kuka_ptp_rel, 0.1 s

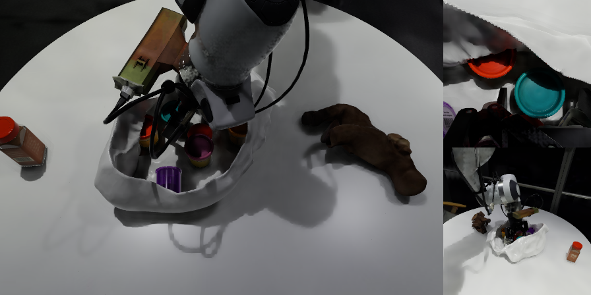R joints 5 62 -1 -75 -24 123 -50, 671 -31 44, -17 -37 -91, -93 36 3, 77. Camera 1008 52 563, -46 0 -89, -1 100 0

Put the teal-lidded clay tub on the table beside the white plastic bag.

PTP_REL {A1 -0.07, A2 -0.13, A3 0.03, A4 -0.23, A5 0.06, A6 0.21, A7 -0.02}
GRIP(37.4)
